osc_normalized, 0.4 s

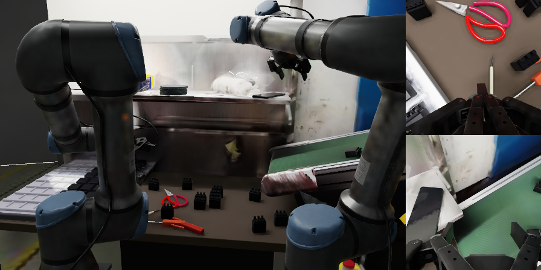R 560 -316 502, 59 -40 -70, -56 -83 0, 84. L 393 244 100, 26 -18 -95, -57 -82 0, 0. Camera -664 -136 572, 96 12 -23, 13 -99 0

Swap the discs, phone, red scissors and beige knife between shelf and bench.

[0.000, 0.000, 0.000, 0.000, 0.000, 0.000, -0.91, -0.059, -0.070, -0.208, 0.000, -0.003, -0.025, 0.28]
